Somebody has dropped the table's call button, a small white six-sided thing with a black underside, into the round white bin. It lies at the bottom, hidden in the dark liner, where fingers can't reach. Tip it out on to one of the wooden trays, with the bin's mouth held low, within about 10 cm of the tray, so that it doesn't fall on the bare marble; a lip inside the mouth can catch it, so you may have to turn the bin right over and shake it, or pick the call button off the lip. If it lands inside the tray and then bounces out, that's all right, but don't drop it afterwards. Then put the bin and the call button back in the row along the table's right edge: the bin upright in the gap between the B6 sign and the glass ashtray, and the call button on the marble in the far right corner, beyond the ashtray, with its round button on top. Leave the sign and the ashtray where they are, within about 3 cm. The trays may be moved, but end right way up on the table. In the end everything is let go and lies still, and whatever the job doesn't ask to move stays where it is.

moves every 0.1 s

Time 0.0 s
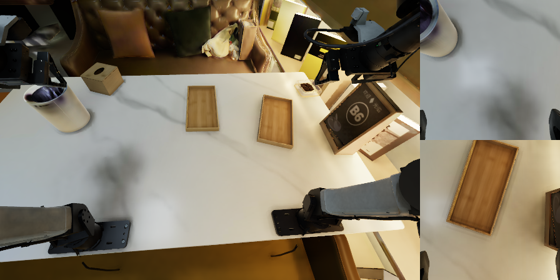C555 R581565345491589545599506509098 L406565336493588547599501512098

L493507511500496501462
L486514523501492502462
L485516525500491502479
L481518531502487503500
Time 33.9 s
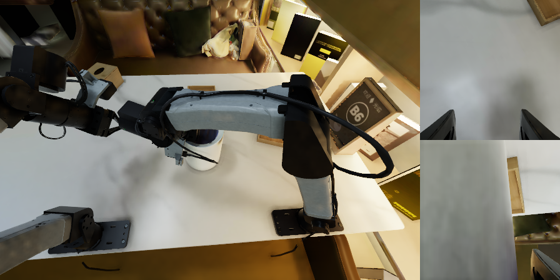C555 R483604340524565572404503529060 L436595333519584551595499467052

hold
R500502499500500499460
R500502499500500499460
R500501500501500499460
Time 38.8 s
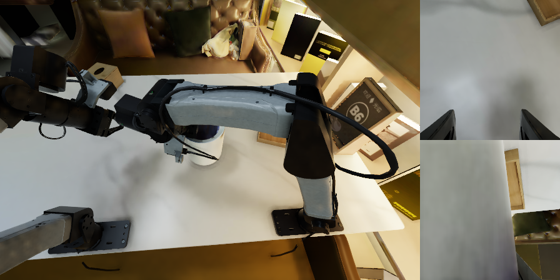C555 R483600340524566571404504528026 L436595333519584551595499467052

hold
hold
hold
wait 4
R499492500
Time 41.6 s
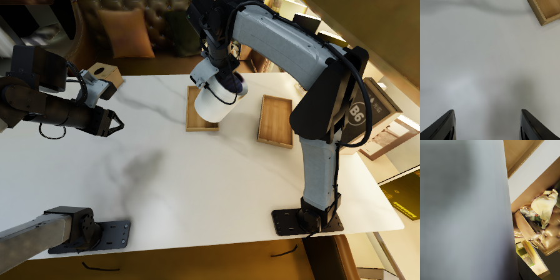C555 R510583382513583554435466568026 L436595333519584551595499467052

R505461532508504531490
R504460535510503532490
R501461535510502532490
R500461536511501532490
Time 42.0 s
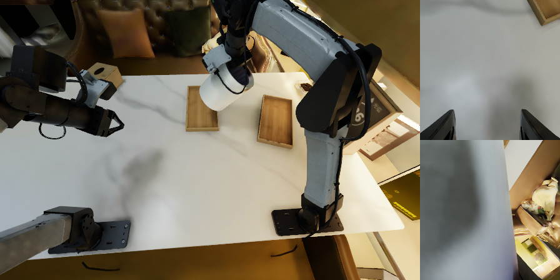C555 R520580393506583556448455572026 L436595333519584551595499467052

R499460537513500532490
R499462540514500531490
R502467539513499529490
R504472537512498527490
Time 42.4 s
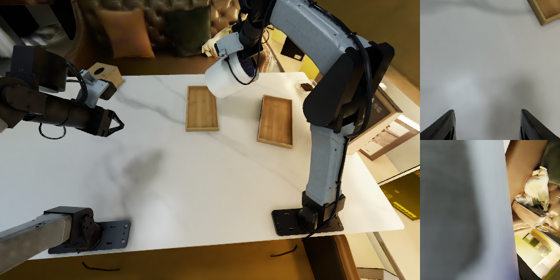C555 R529577403498579561460443572025 L436595333519584551595499467052

R502476535512497524490
R494480528511496521490
R490483524510495519490
R489486522509494518490
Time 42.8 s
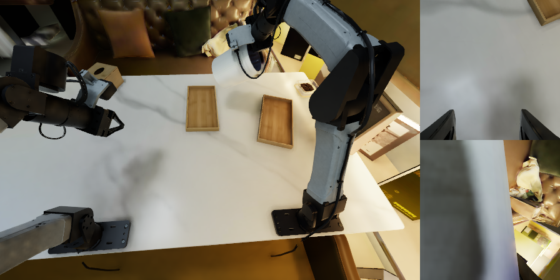C555 R536574410494575566468436570025 L436595333519584551595499467052

R490489521508494517490
R489490519508494516490
R490490518507495515490
R486489515507494514490
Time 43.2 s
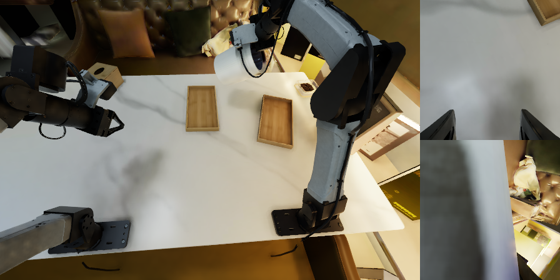C555 R539575413492574567471434570025 L436595333519584551595499467052

R485488513507494513490
R486486511507494512490
R488485510507494512490
R490486510507494511490
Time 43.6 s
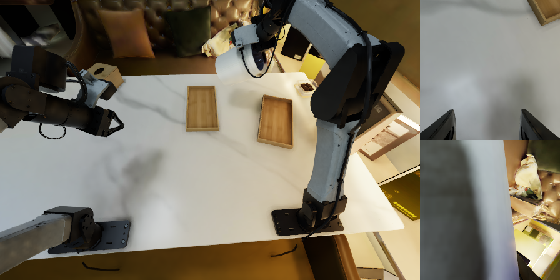C555 R541576413493574566471435570025 L436595333519584551595499467052

R488486510507494511490
R485486509507493511490
R482486508507493511490
R481486508507493512490
